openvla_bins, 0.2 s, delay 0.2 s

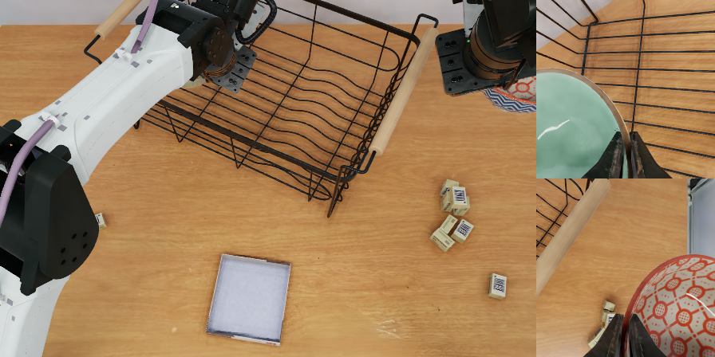R 256 -134 585, 27 -4 96, 95 -18 -27, 5. L -79 -185 763, -5 -15 99, 88 46 12, 6. Camera 721, 0 -49 -87

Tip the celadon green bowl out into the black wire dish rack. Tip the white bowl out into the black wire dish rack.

128 128 128 128 128 128 0 128 134 136 128 127 128 0
